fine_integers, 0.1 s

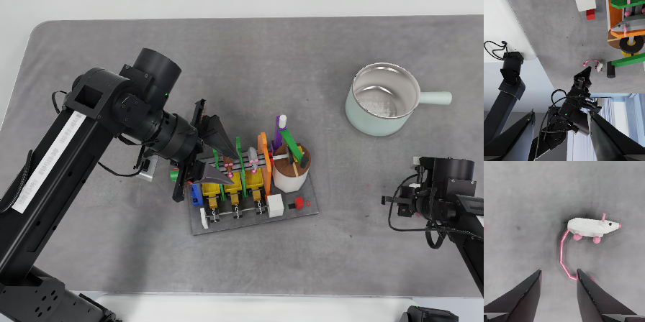R 274 -341 51, 40 -5 -91, -11 -99 1, 27. L 247 43 294, -14 -70 -70, 99 -13 -7, 41. Camera -1 2 866, 41 4 -91, 2 -100 -3
27405,-34059,5143,30382,-1628,6398,2688,24657,4348,29383,18787,16962,-8601,4055

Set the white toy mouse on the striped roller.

27433,-34079,5162,30368,-1639,6422,2712,24402,4272,30112,17799,17258,-9783,4130
